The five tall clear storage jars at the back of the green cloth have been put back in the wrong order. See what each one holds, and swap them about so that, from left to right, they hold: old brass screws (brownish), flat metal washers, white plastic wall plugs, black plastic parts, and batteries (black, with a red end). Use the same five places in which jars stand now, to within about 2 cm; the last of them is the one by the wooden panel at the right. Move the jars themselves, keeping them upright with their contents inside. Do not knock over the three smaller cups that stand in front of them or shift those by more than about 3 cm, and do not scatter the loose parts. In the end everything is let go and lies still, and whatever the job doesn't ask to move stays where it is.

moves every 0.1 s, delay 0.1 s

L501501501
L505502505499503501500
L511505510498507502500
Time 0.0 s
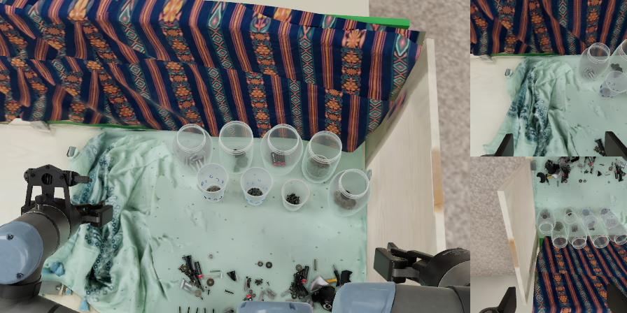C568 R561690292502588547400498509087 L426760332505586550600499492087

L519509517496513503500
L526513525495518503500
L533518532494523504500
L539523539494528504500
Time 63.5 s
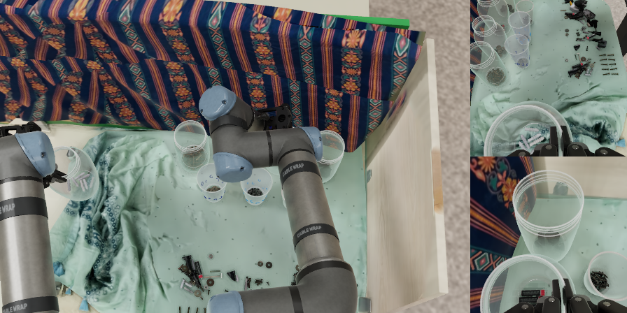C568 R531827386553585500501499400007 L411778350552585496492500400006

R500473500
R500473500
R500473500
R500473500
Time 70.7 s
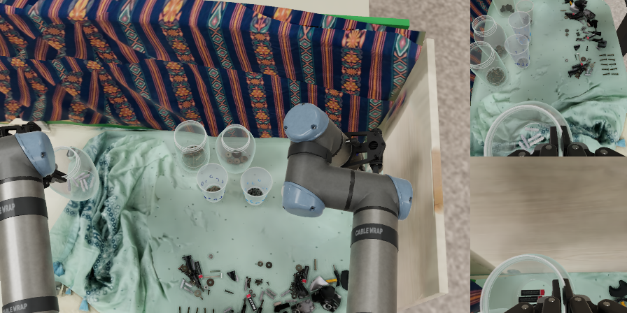C568 R571800356552585496492500400007 L411778350552585496492500400006

R500526500
R500526500
R500526500
R500526500
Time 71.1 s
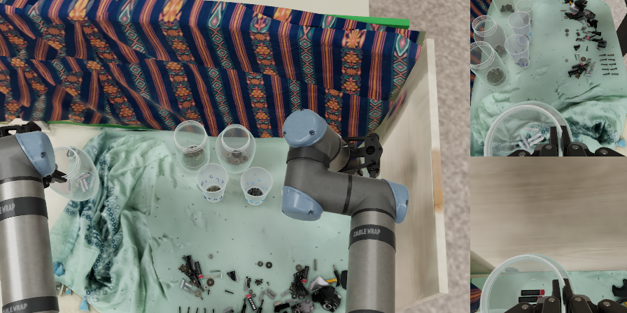C568 R571806356552585496492500400007 L411778350552585496492500400006

R500526500
R500526500
R500526500
R499526500
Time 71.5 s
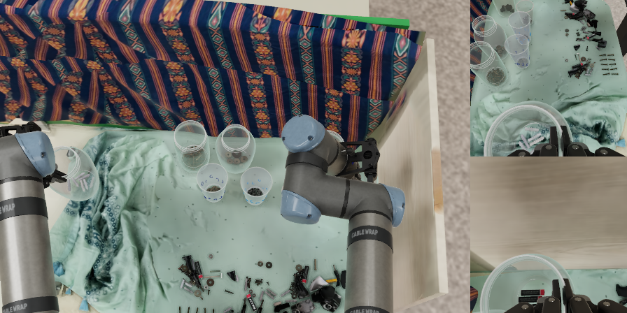C568 R571812356552585496492500400007 L411778350552585496492500400006

R499527500
R499526500
R500526500
R500526500
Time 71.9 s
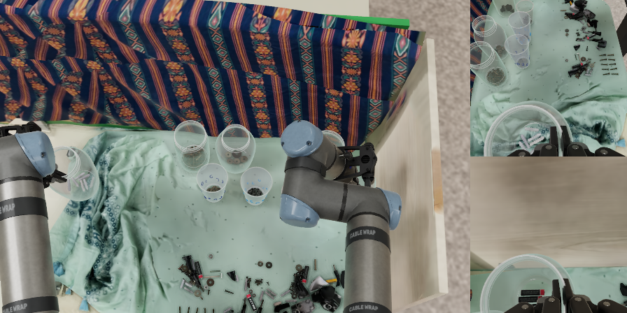C568 R571818356552585496492500400007 L411778350552585496492500400006

R500526500
R500527500
R500526500
R500522499
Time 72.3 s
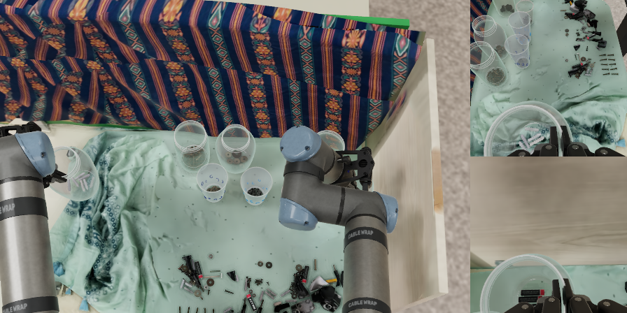C568 R571824356552585496492500400007 L411778350552585496492500400006

R500518499
R500513499
R500510500
R500507500500500500529
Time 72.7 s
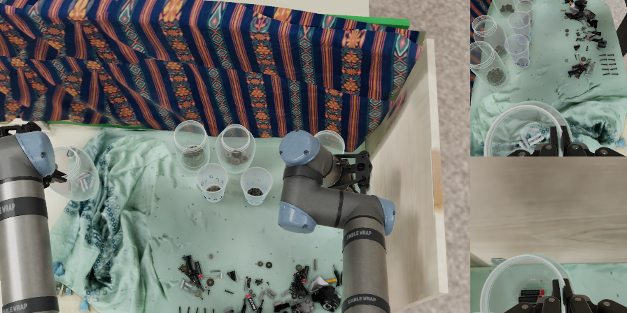C568 R571828356552585496492500400007 L411778350552585496492500400006

R500506500500500500529
R500504500500500500529
R500503500499500500529
R500496500499500500519
